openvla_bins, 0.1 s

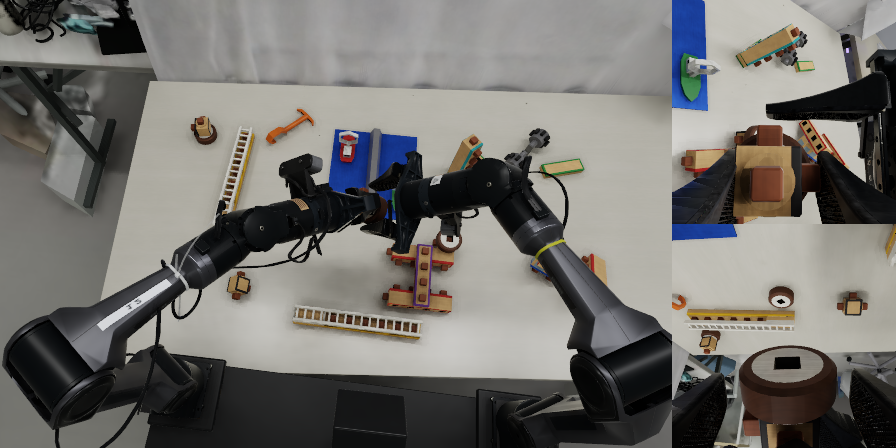R 64 -26 766, -67 12 73, -19 93 -32, 70. L 43 -34 754, 71 -19 67, 66 -12 -74, 42. Camera 950, 2 -39 -92

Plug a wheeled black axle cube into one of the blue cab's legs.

129 128 127 128 128 128 182 128 128 128 128 128 128 0
